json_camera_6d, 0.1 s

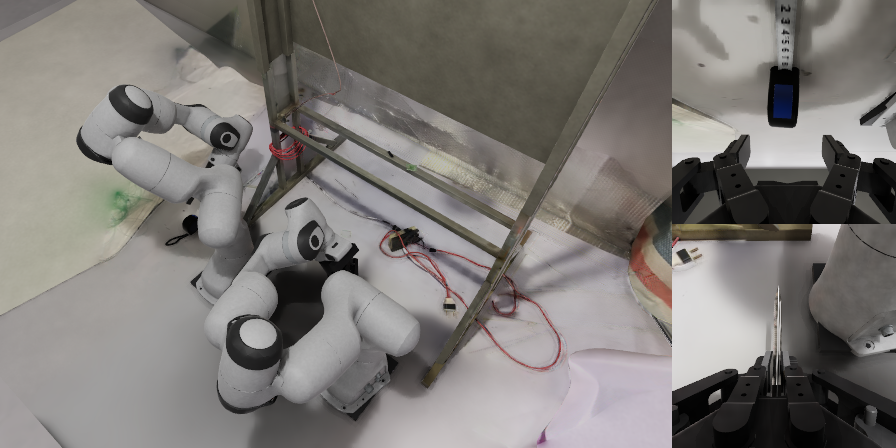R 49 195 1421, 47 76 44, -63 64 -44, 8. L -470 -61 1625, -51 85 10, 78 51 -37, 64. Camera 1383, 0 -58 -82
{"right": {"position": [0.049, 0.195, 1.421], "rotation": [0.618, 0.074, -0.783, -0.630, 0.642, -0.437], "gripper": 0.008}, "left": {"position": [-0.470, -0.061, 1.625], "rotation": [0.363, 0.113, 0.925, 0.779, 0.507, -0.368], "gripper": 0.064}}

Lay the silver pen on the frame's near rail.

{"right": {"position": [0.057, 0.127, 1.392], "rotation": [0.625, 0.068, -0.778, -0.631, 0.630, -0.452], "gripper": 0.000}, "left": {"position": [-0.469, -0.061, 1.625], "rotation": [0.362, 0.113, 0.925, 0.780, 0.506, -0.368], "gripper": 0.064}}
